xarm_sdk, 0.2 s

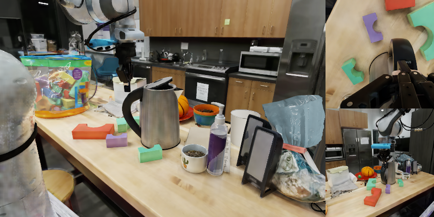R 429 108 207, 0 0 -100, 90 43 0, 0. Camera -92 -410 383, 77 54 -33, 57 -82 -1
arm.set_servo_cartesian([428.9, 108.4, 206.7, 180.0, 0.1, 115.6])
arm.set_gripper_position(5)

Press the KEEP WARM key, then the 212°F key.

arm.set_servo_cartesian([431.7, 107.7, 197.8, 180.0, -0.1, 115.4])
arm.set_gripper_position(0)
